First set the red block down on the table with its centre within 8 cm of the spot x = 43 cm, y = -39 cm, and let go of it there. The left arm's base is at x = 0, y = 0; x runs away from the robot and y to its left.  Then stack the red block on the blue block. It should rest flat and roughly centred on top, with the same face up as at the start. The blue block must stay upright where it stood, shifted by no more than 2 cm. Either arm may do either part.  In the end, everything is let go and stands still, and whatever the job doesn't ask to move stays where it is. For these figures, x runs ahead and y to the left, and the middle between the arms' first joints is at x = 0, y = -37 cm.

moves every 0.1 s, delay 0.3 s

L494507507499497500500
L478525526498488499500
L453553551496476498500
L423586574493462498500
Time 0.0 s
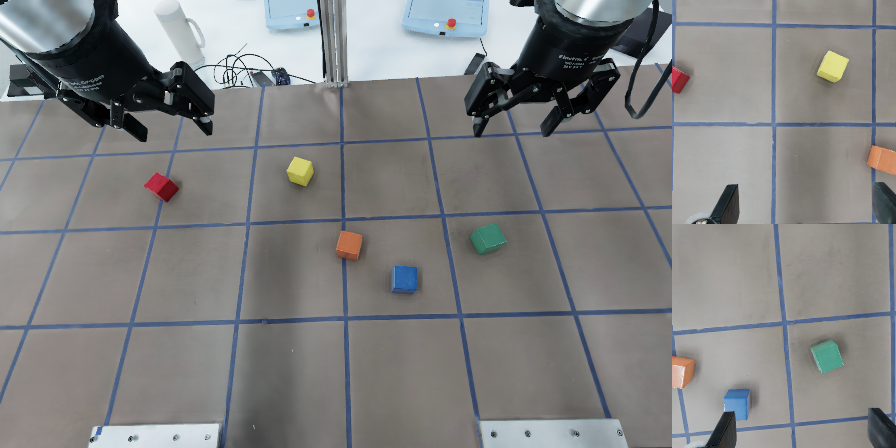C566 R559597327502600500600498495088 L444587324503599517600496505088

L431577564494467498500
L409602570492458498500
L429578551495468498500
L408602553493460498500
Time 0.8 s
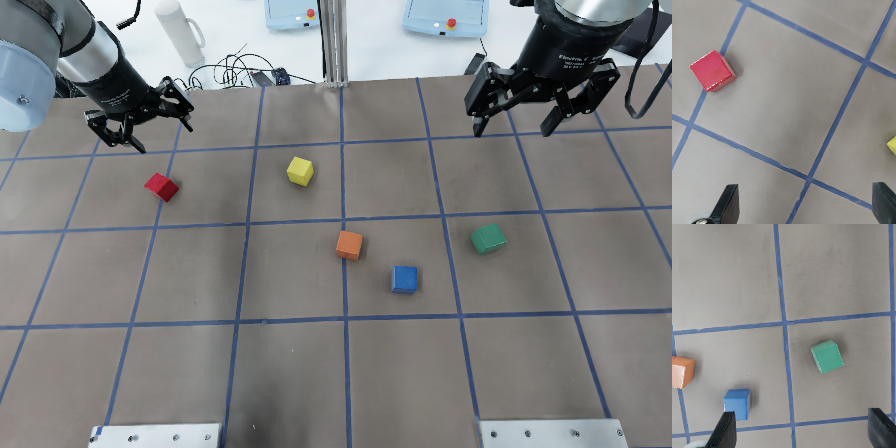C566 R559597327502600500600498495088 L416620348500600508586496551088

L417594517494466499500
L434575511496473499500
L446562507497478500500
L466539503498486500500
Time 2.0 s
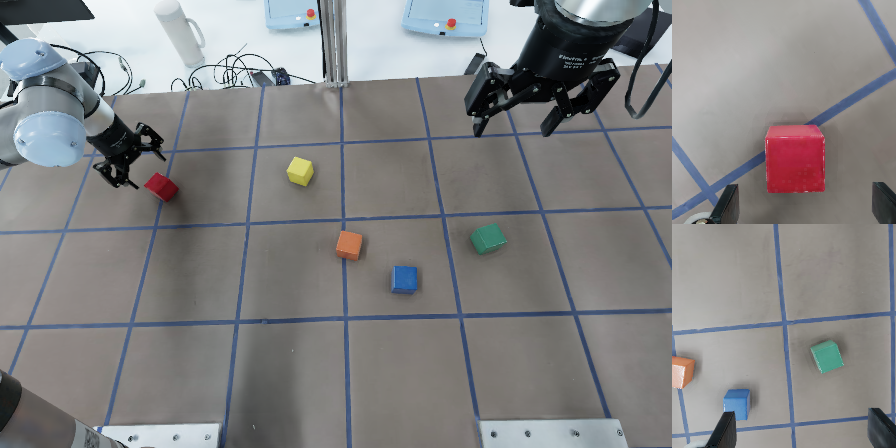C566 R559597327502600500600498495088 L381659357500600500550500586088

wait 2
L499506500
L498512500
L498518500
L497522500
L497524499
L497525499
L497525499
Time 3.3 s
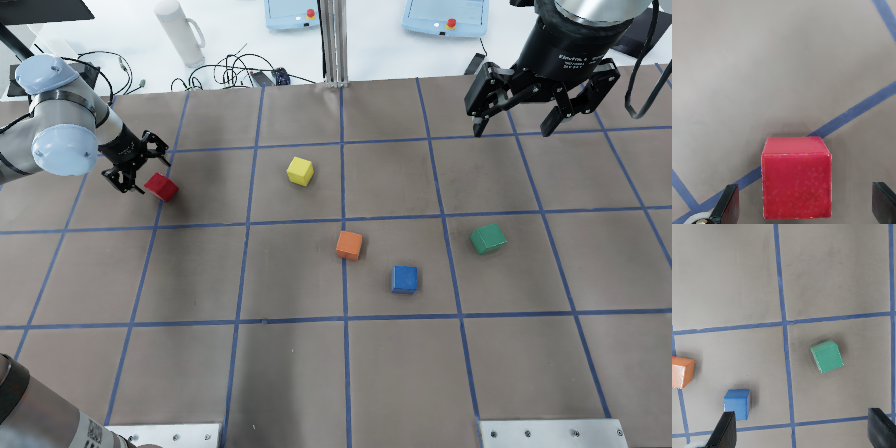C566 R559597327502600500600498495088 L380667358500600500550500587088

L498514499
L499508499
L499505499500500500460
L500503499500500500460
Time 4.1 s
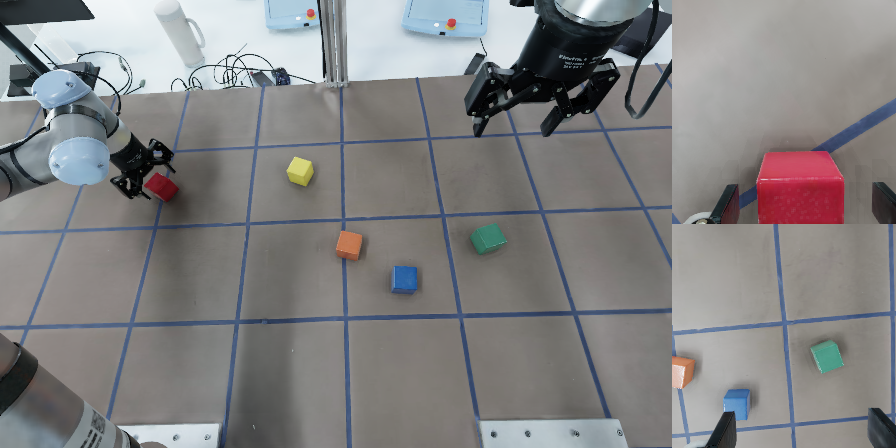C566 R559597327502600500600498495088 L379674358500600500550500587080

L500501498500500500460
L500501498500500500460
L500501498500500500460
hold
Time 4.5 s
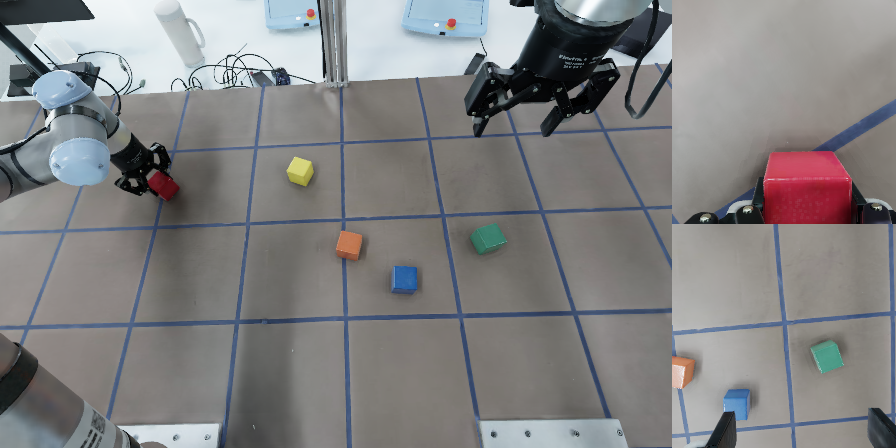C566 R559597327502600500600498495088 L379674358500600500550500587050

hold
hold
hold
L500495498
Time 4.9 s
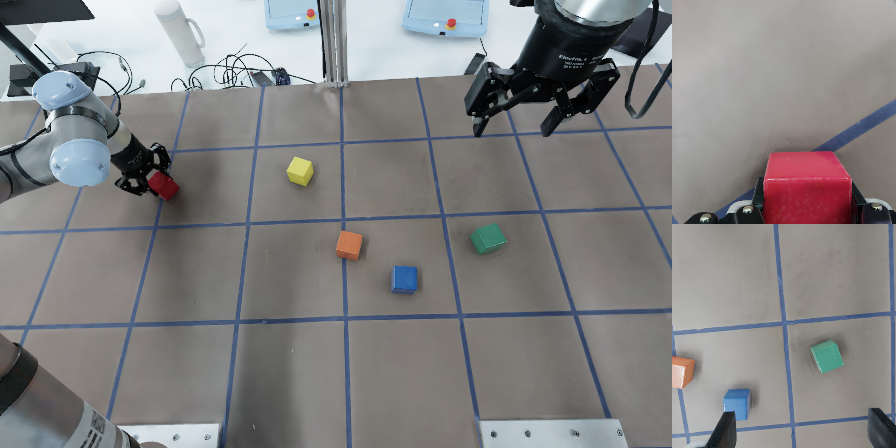C566 R559597327502600500600498495088 L379674358499600500550500587050

L500489498
L500483498
L500477500
L499473501
L499472502
L499472501
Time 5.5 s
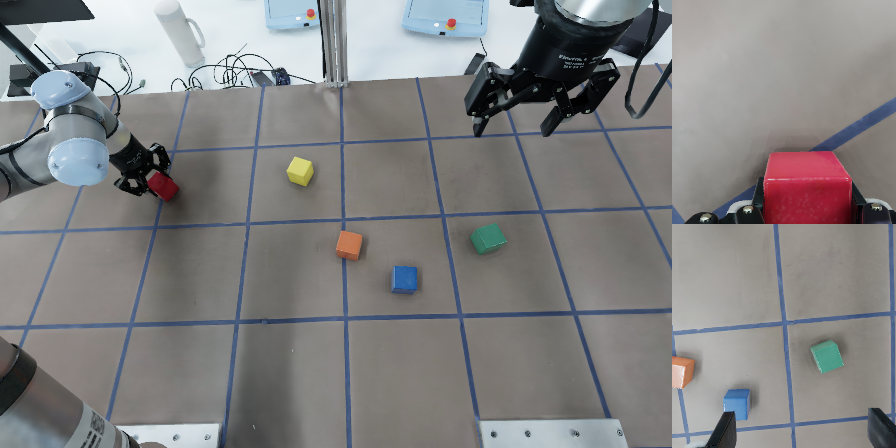C566 R559597327502600500600498495088 L379673358500600500550500587050

L499472501
L500477501
L500483501
L500489501
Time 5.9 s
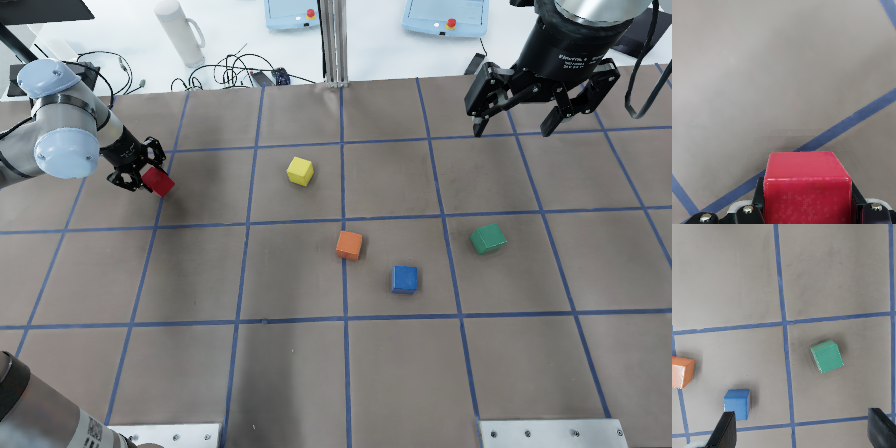C566 R559597327502600500600498495088 L379667358500600500550500587050

L500493501
L499495501
L499496501
L499497501
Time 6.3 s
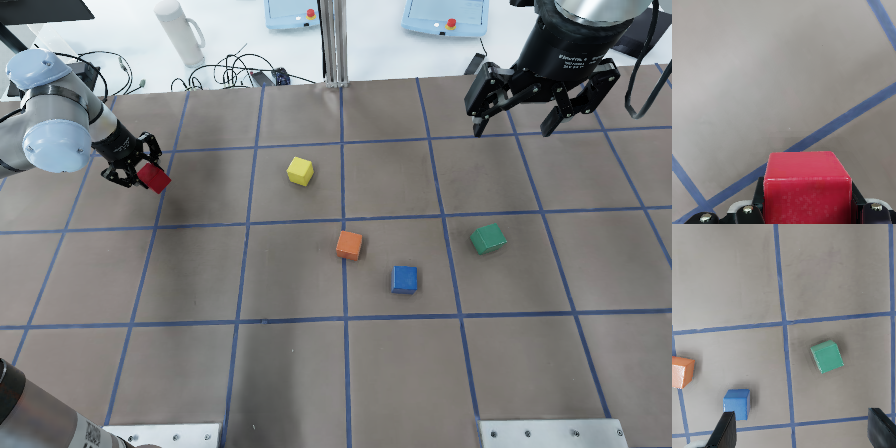C566 R559597327502600500600498495088 L379663358500600500550500587050

hold
hold
hold
hold
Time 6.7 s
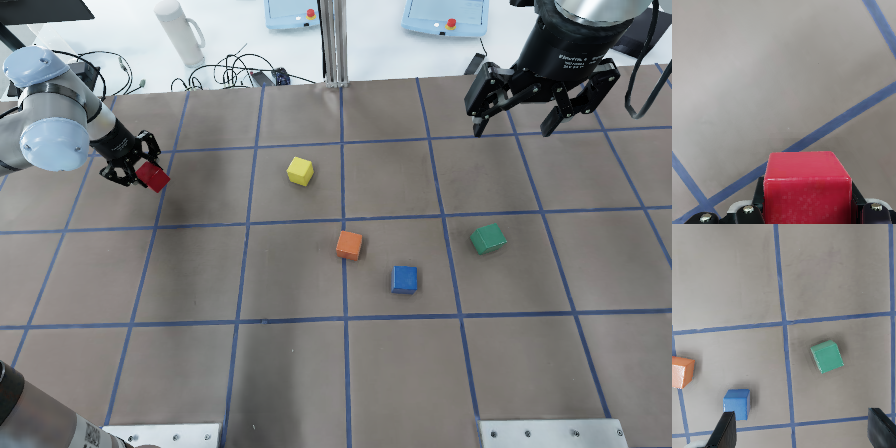C566 R559597327502600500600498495088 L379662358500600500550500587050

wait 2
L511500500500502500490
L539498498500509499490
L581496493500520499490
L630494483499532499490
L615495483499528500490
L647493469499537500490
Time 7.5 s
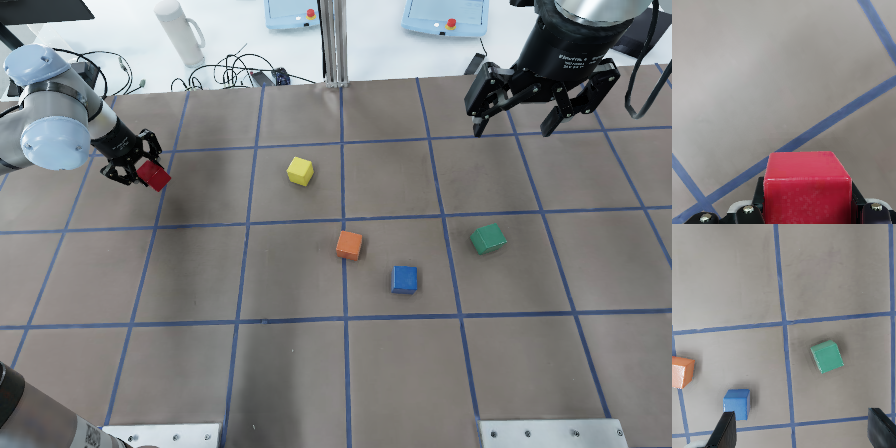C566 R559597327502600500600498495088 L382662358500600500552500585050

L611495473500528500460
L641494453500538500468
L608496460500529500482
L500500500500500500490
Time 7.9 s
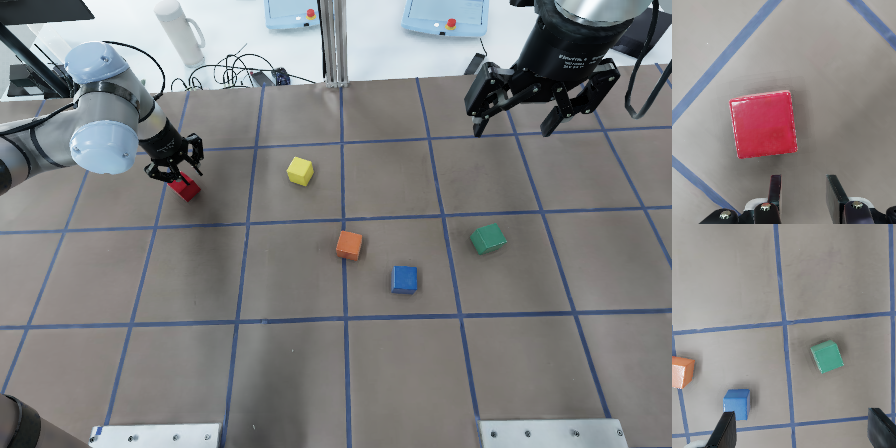C566 R559597327502600500600498495088 L411660355500600500572500570026

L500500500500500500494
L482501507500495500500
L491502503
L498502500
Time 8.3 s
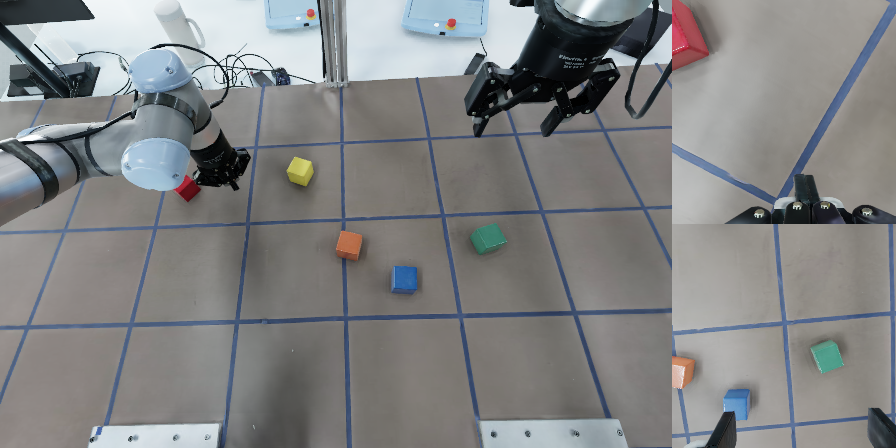C566 R559597327502600500600498495088 L433659348500600500585500553001

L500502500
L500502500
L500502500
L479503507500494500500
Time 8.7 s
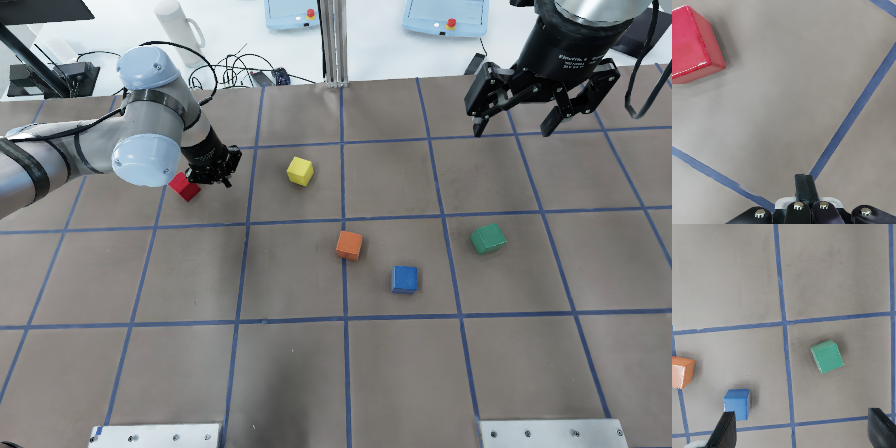C566 R559597327502600500600498495087 L430658349500600500583500556001

L431506521499482500500
L382508531499470500500
L392507527499473500500
L393507523500473500500
L427505513500482500500
L453504507500488500500
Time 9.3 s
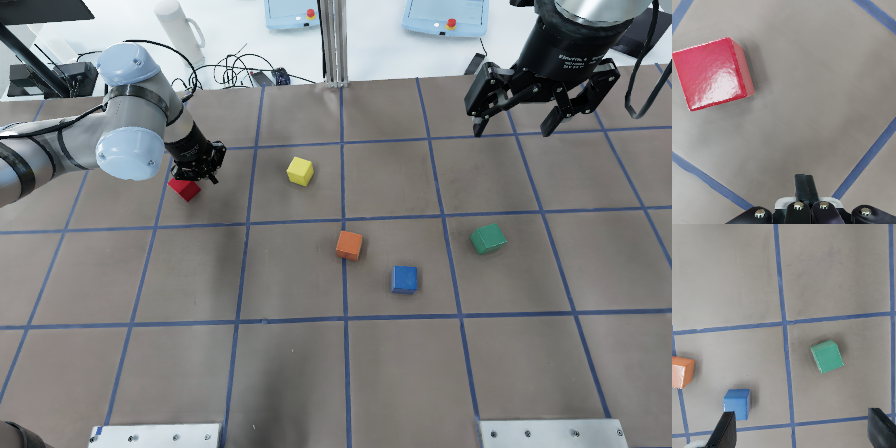C566 R559597327502600500600498495087 L417659354500600500576500565001

L474503503500493500500
L488502501500497500500
L495502501
L498502500
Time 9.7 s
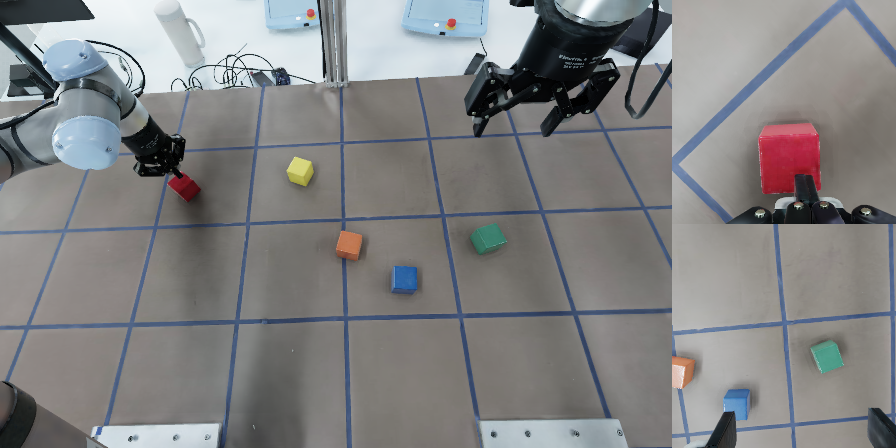C566 R559597327502600500600498495087 L396660358500600500563500578001

hold
hold
hold
L500506500499499500540
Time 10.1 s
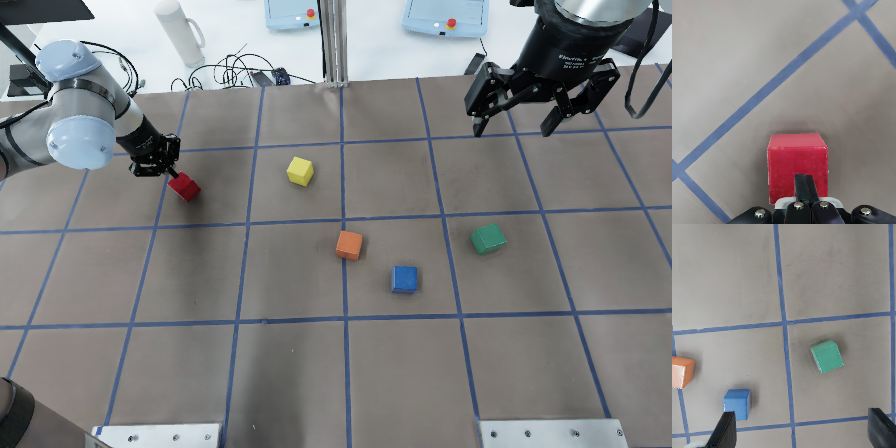C566 R559597327502600500600498495087 L394660358500600500562500579001

L500511500499499500540
L500511500499499500540
L500508500500500500540
L500505500500500500540
L501503499500500500540
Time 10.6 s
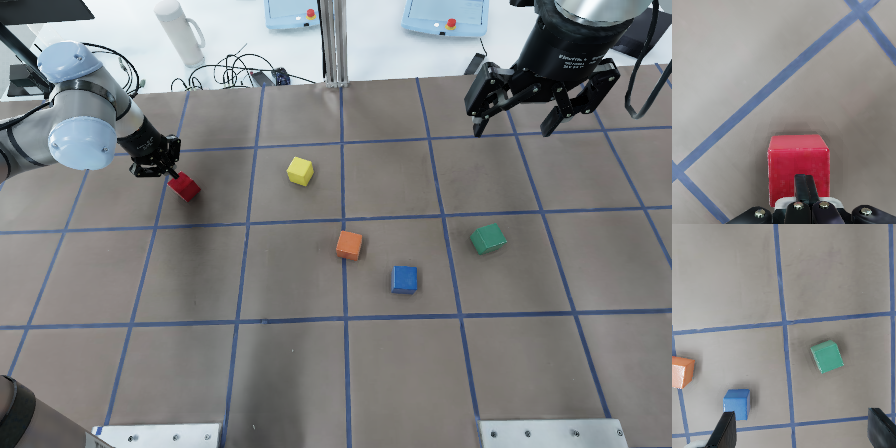C566 R559597327502600500600498495087 L394662358500600500561500579008

L501502499500500500540
L501502499500500500540
L501501499500500500534
L501501499500500500520
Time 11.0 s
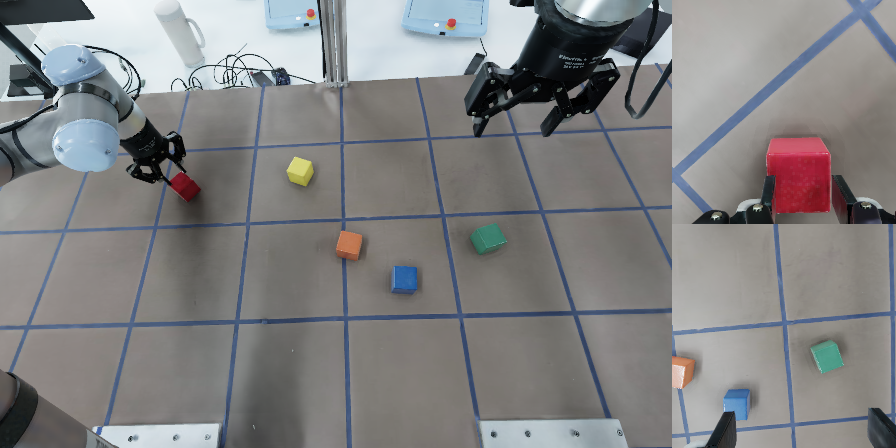C566 R559597327502600500600498495087 L394663358500600500561500579047

L501501499500500500508
L501501499500500500507
hold
hold
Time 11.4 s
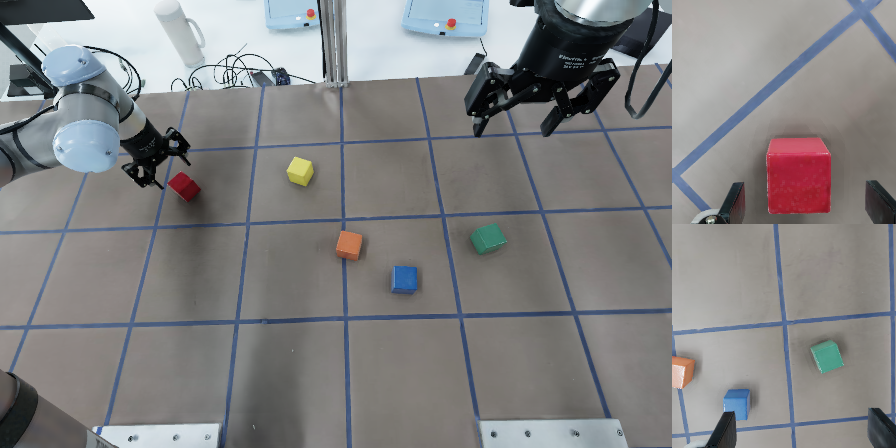C566 R559597327502600500600498495087 L394663358500600500561500579084

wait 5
L500506500
L500511500
L499517500
L500522500
L500525500
L499526500
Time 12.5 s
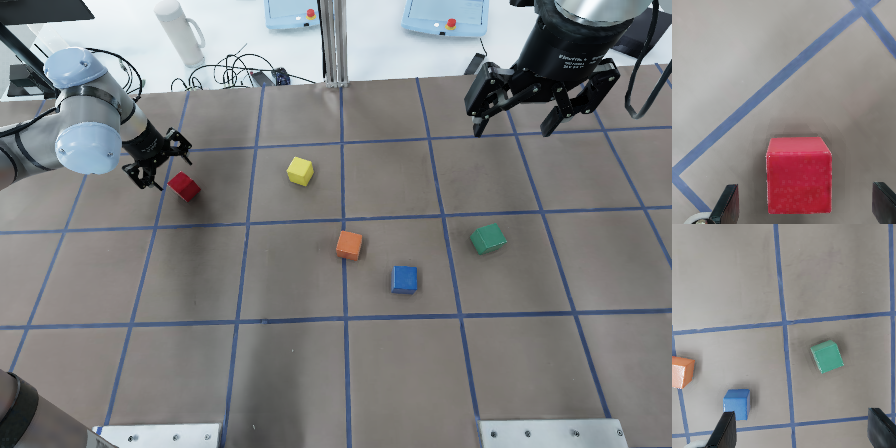C566 R559597327502600500600498495087 L394664358500600500561500579088

L500526500
L499522500
L500516500
L500510500
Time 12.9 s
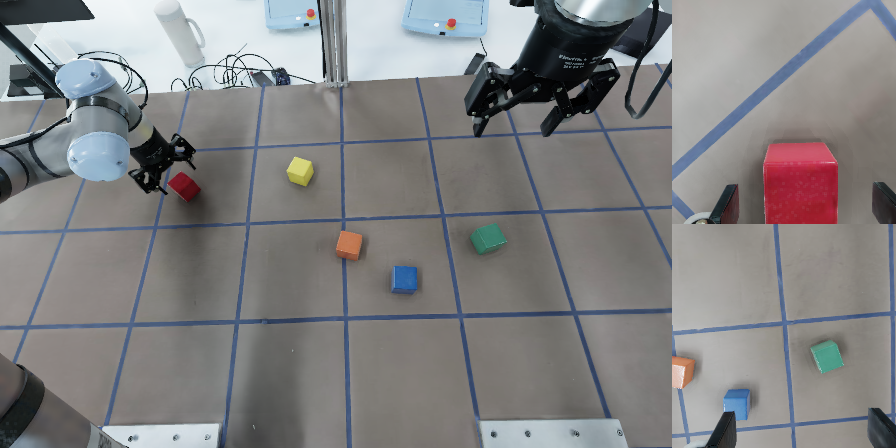C566 R559597327502600500600498495087 L394669358500600500561500579088

L500506500499500499460
L500504500499500499460
L500502500499500499460
hold
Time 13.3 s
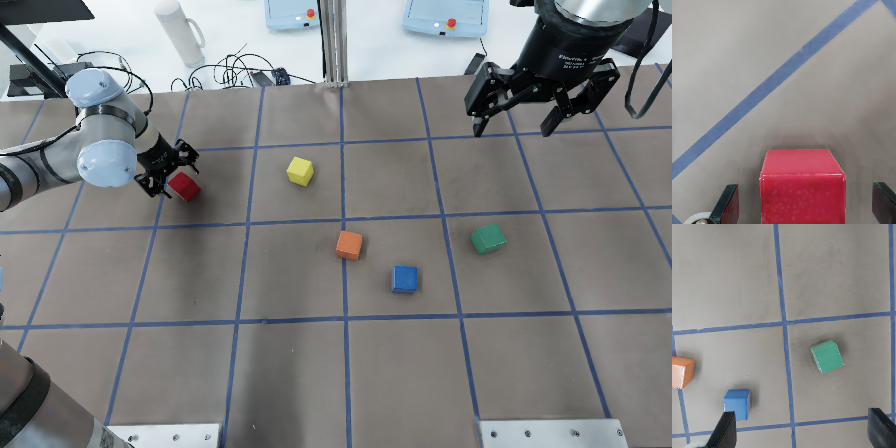C566 R559597327502600500600498495087 L394673358500600500561500579088

L499501501500500500460
L499501501500500500460
L499501501500500500460
L499501501500500500460
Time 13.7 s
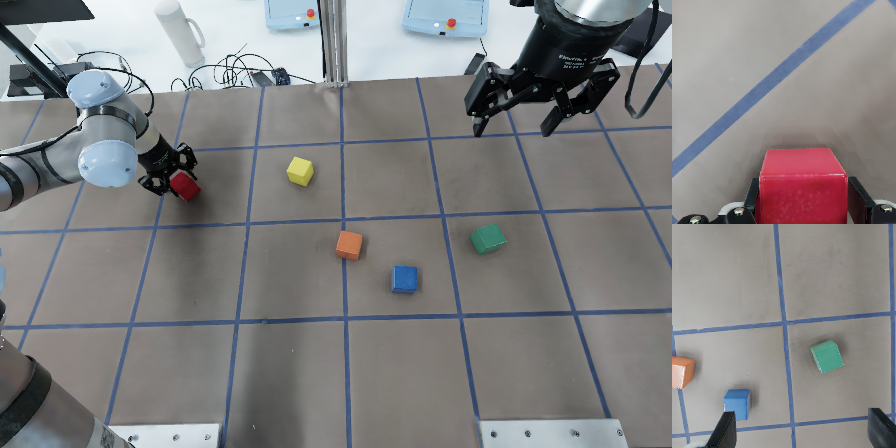C566 R559597327502600500600498495087 L395674358500600500561500579054

L499501501500500500460
hold
hold
hold
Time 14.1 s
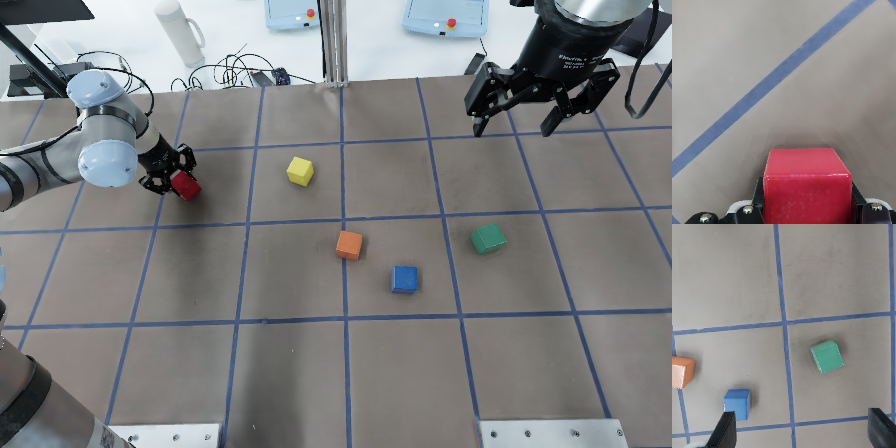C566 R559597327502600500600498495087 L395674358500600500561500579050

hold
L499495500
L499489500
L499483500
L499477500
L499474501
L499473501
L499473501
L499472501
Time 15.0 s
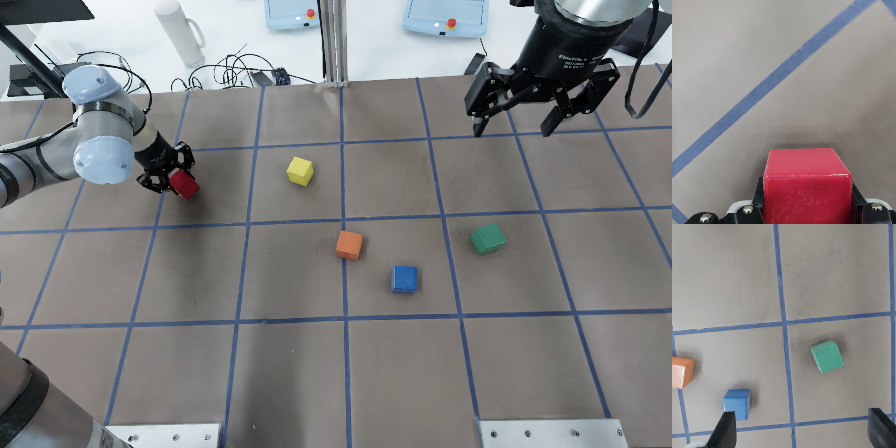C566 R559597327502600500600498495087 L395671358500600499561500579050

L499472501
L499472501
L499472501
L499473501
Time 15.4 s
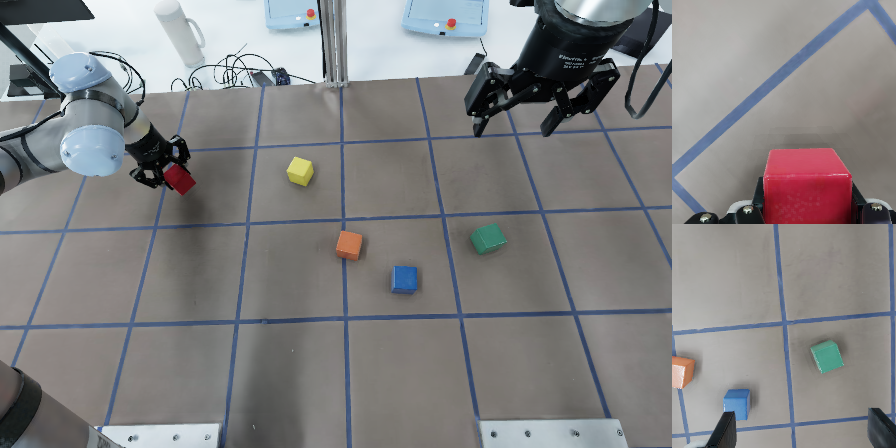C566 R559597327502600500600498495087 L394665358500600499561500579050

L499479501
L499485501
L499490501
L499494501
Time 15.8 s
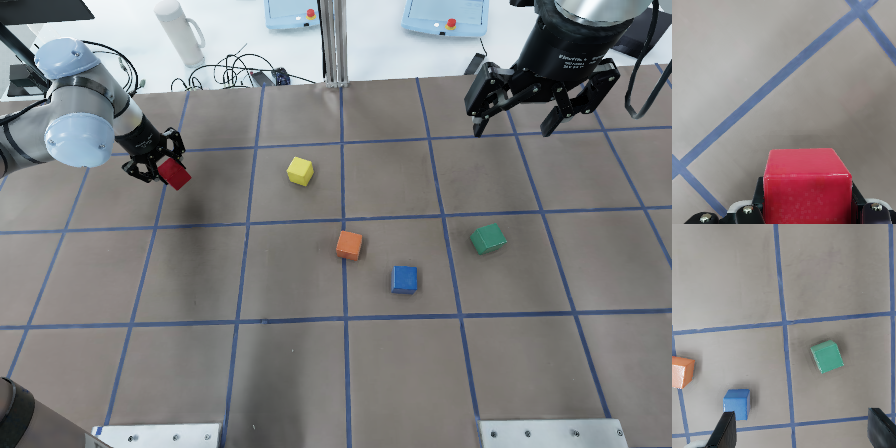C566 R559597327502600500600498495087 L394659358500600499561500579050

L499496501
L499498501
hold
hold
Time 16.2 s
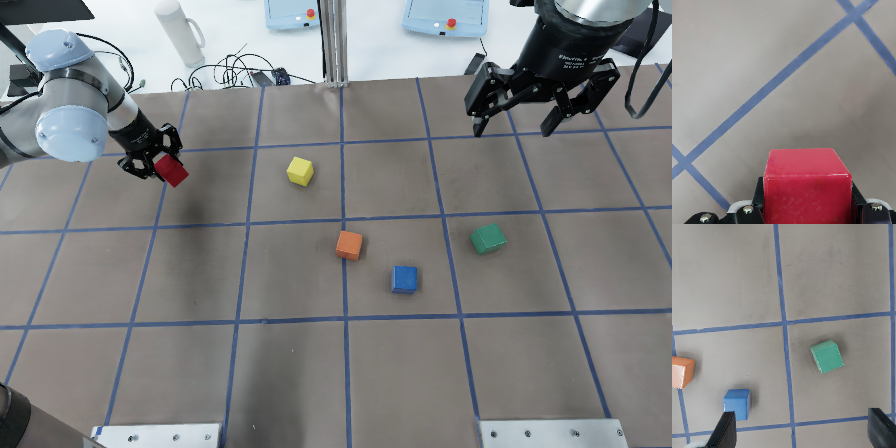C566 R559597327502600500600498495087 L394656358500600499561500579050

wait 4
L500502499
L501502499
L501502499
L511502497500503500490
L540501493500510500490
L582500484500520500490
L629498469500533500490
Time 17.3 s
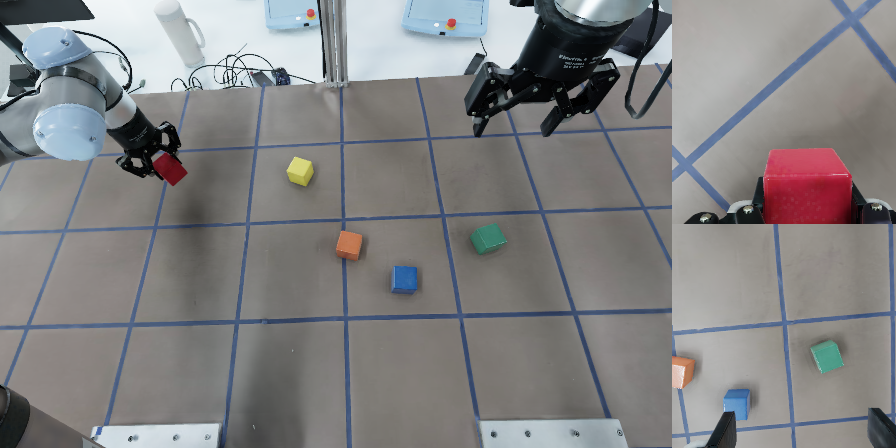C566 R559597327502600500600498495087 L394656358500600500561500579050

L614498471500529500490
L643498453500538500490
L607498461500529500490
L634498439500537500490
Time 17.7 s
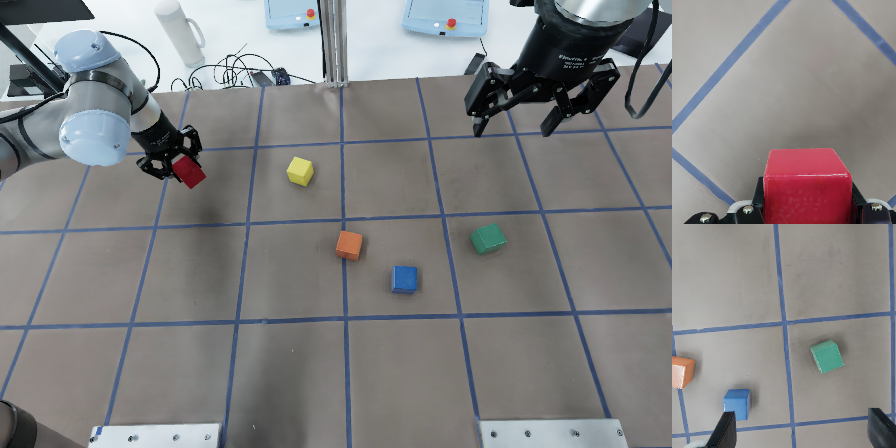C566 R559597327502600500600498495087 L410656355500600500572500570050

L602498450500529500490
L626499426500538500490
L596499440500529500490
L614500416500537500490
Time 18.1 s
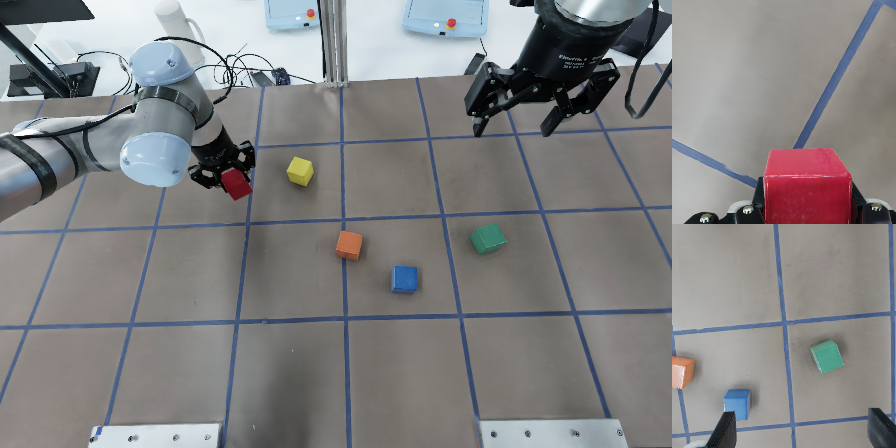C566 R559597327502600500600498495087 L441656345500600500588500547050

L585500433500529500490
L596500413500535500490
L595500402500537500490
L575500419500530500490
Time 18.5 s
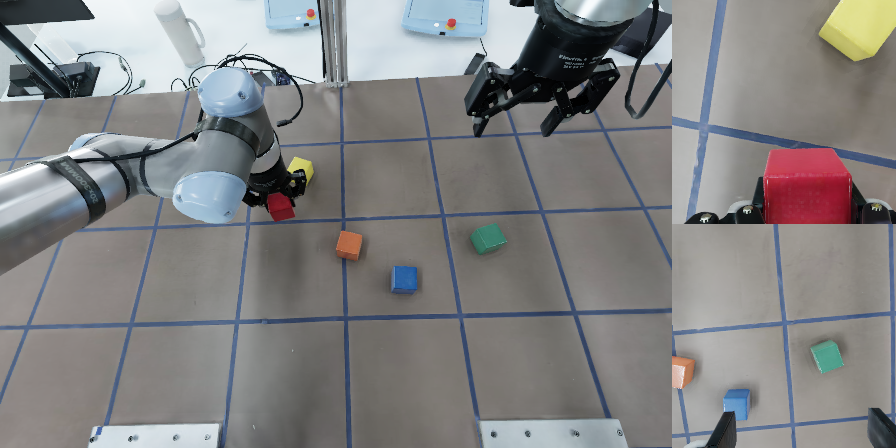C566 R559597327502600500600498495087 L467656330500600500598500521050

L567500420500529500490
L549500436500522500490
L533500454500516500490
L520500470500510500490
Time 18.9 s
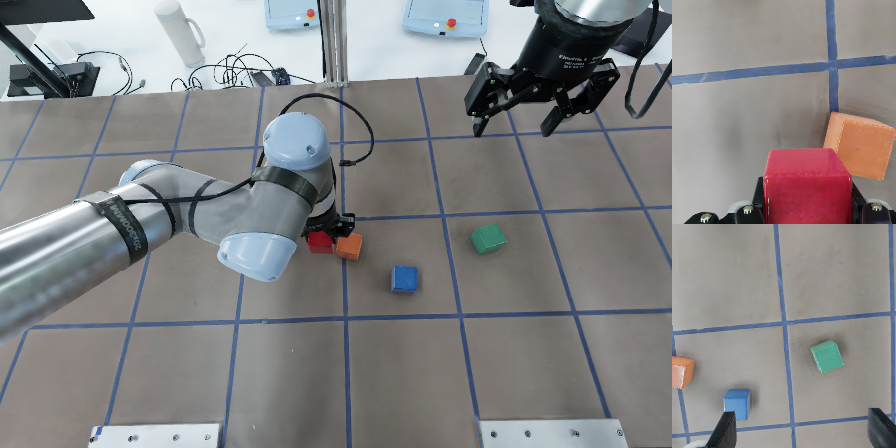C566 R559597327502600500600498495087 L489656310500600500600500493050

L511500483500505500490
L505500491
L503500496
L501500498
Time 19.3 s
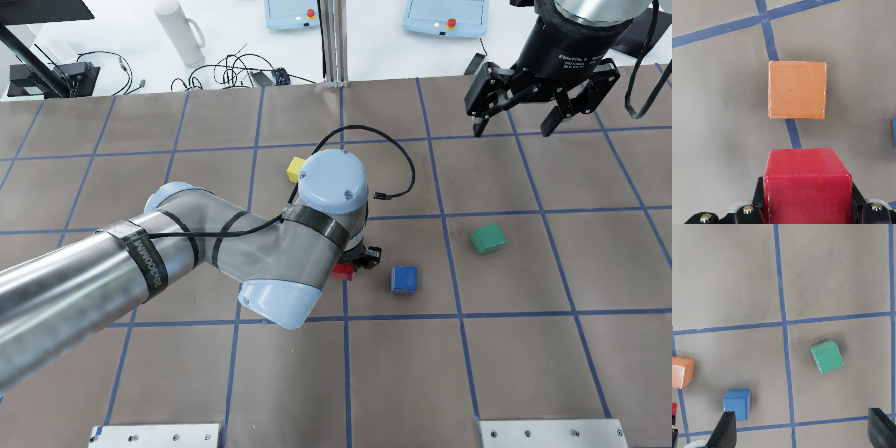C566 R559597327502600500600498495087 L498656297500600500598500478050

hold
hold
hold
L500506499
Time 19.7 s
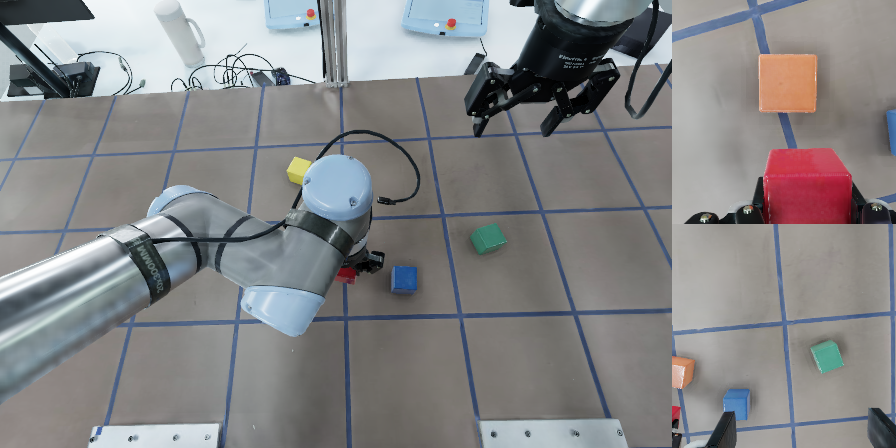C566 R559597327502600500600498495087 L499656296500600500597500477050

L500512499
L500517499
L500521499
L500522499
L500521499
L500519499
L500518499
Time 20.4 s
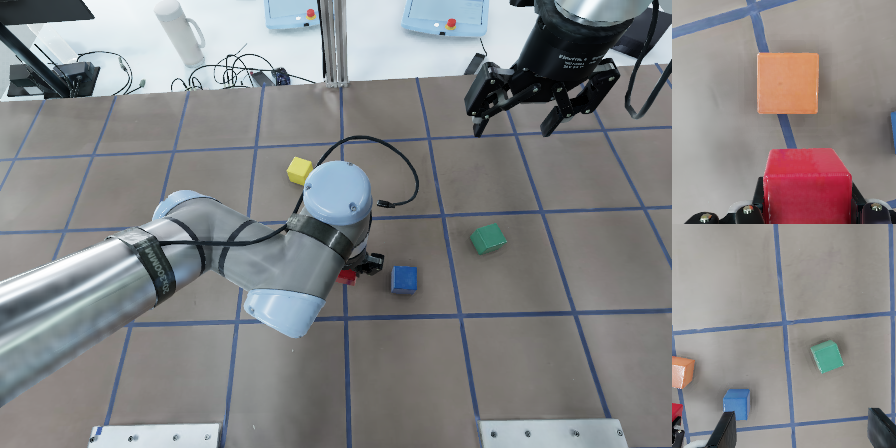C566 R559597327502600500600498495087 L499659296500600500597500477050

L500516499
L500515499
L500514499
L500513499
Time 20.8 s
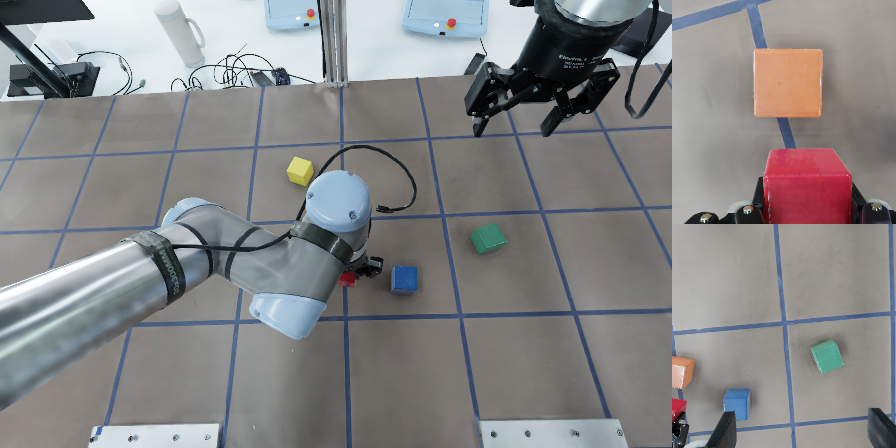C566 R559597327502600500600498495087 L499664296500600500597500477050

L500512499
L500511499
L500510499
L500509499
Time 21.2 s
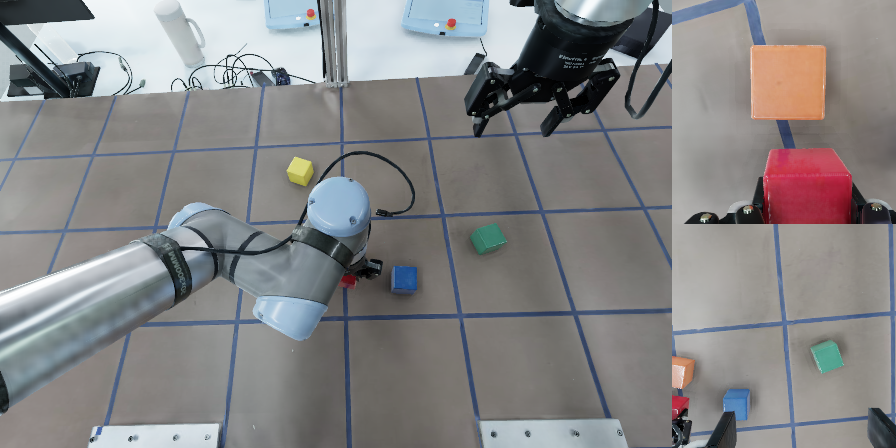C566 R559597327502600500600498495087 L499667296500600500597500477050

L500508499
L500507499
L500507500
L500506500
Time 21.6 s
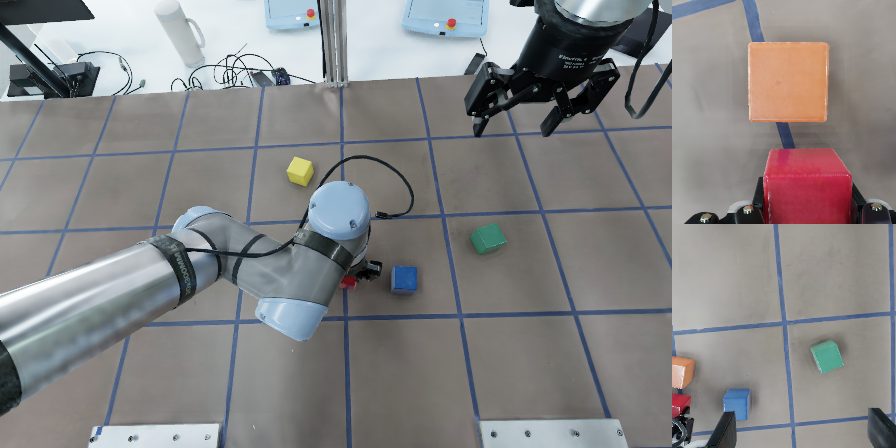C566 R559597327502600500600498495087 L499669296500600500597500477050

L500506500
L500506499
L500506499
L500505499
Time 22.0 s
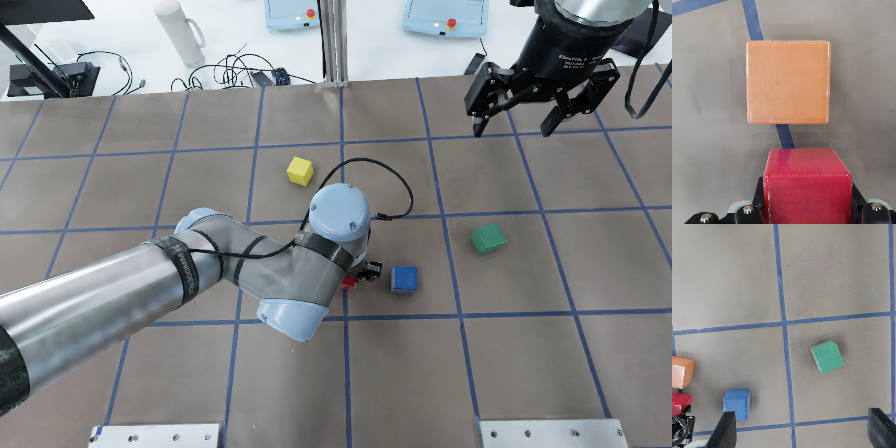C566 R559597327502600500600498495087 L499670296500600500597500477050

L500505499
L500505499
L500505499
L500505499
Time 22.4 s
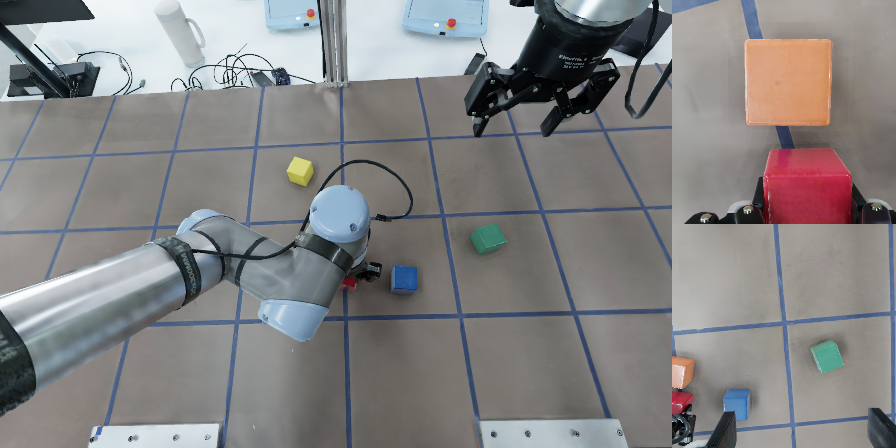C566 R559597327502600500600498495087 L499671296500600500597500477050

L500505499
L500504499
L500504499
L500503499
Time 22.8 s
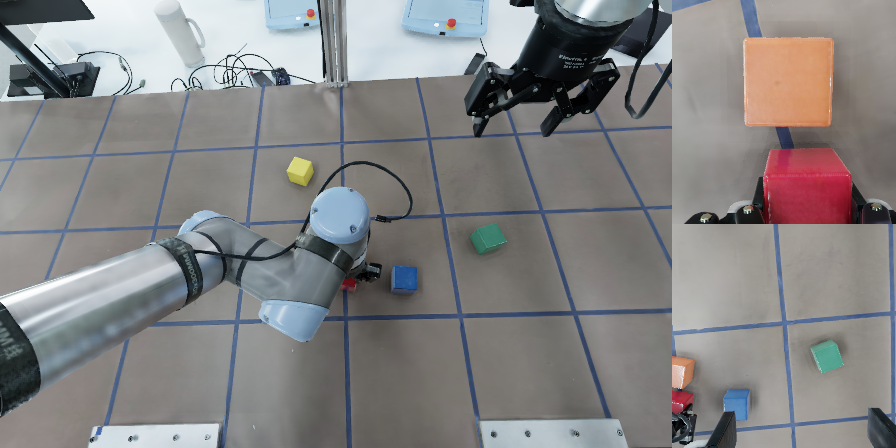C566 R559597327502600500600498495087 L499672296500600500597500477050

L500502500
hold
hold
hold
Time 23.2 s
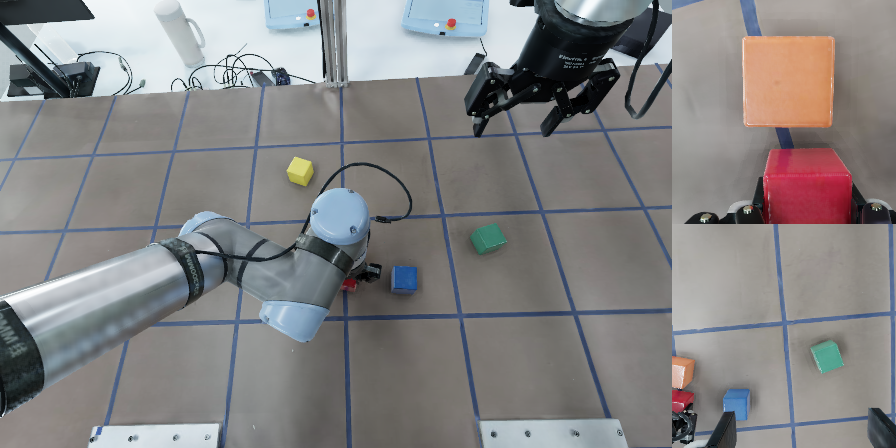C566 R559597327502600500600498495087 L499673296500600500597500477050

L500501500500500500538
L500500500500500500538
L500500500500500500538
L500499500500500500538
L500493500500500500532
L500487500500500500516
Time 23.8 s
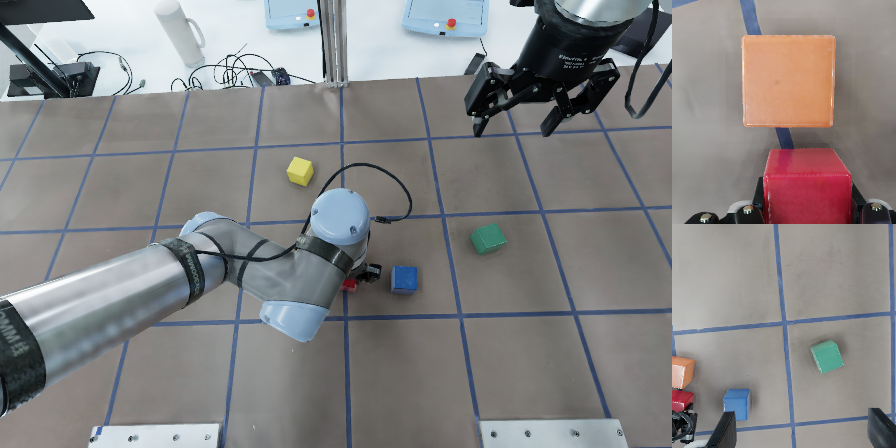C566 R559597327502600500600498495087 L499673296500600500597500477053

L500481500
L500477501
L500475500
L500474500
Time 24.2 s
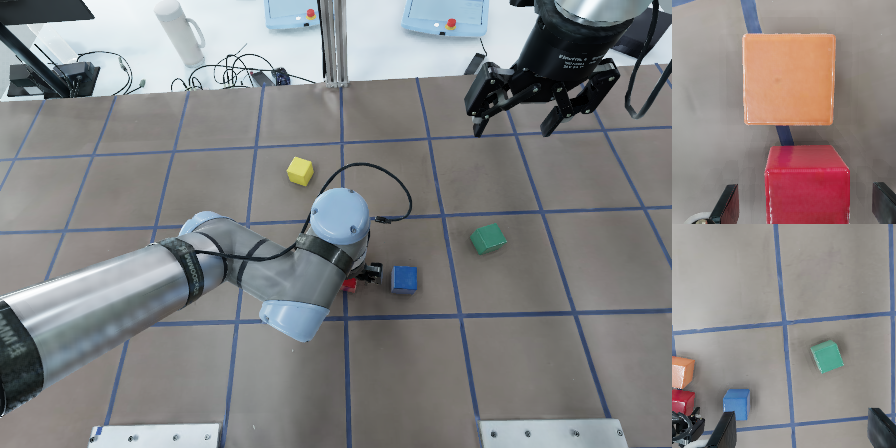C566 R559597327502600500600498495087 L499672296500600500597500477088

L501474500
L501479501
L501485501
L501491501
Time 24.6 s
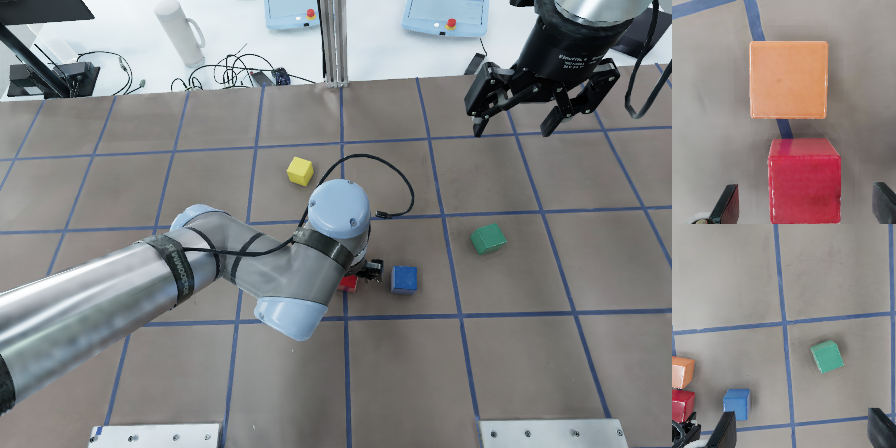C566 R559597327502600500600498495087 L499667296500600500597500477088

L500495501
L500497500
L500498500
hold
